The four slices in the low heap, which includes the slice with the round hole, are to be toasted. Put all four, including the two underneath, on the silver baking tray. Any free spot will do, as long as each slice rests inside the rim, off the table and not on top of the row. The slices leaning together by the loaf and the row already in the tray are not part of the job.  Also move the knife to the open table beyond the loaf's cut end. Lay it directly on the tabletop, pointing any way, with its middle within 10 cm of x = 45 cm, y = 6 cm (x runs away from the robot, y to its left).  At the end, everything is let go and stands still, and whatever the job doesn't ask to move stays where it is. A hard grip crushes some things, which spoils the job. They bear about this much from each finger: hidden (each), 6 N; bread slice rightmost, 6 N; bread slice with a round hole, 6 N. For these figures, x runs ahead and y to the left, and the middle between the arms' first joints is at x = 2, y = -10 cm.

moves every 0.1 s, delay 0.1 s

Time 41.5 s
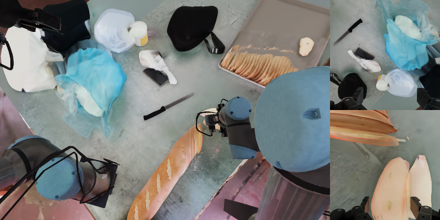C566 R540720321498599516489483598072 L411591352509589544402500520087

R500499501501500500485
hold
R500493501
R500486500
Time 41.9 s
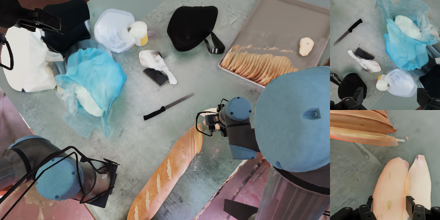C566 R540720321498598517490483598057 L411591352509589544402500520087

R501471501
R502457501
R510444510
R517435518
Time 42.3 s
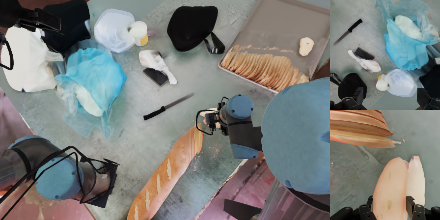C566 R540712322498598517489483598057 L411591352509589544402500520087

R529432532
R539431542
R533447535
R534453536
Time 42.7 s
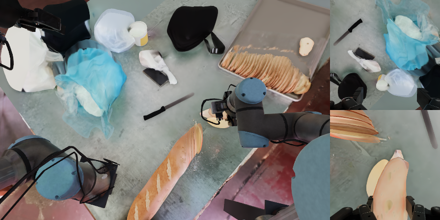C566 R547697330498598517489483598057 L411591352509589544402500520087

R533458535
R526469527
R518478519
R511487511
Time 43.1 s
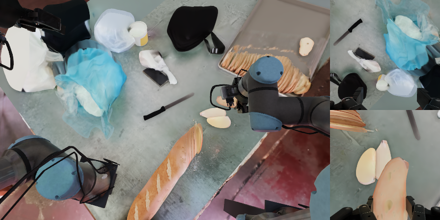C566 R554688337498598517489483598057 L411591352509589544402500520087

R506493506
R503497503
R502498502
hold
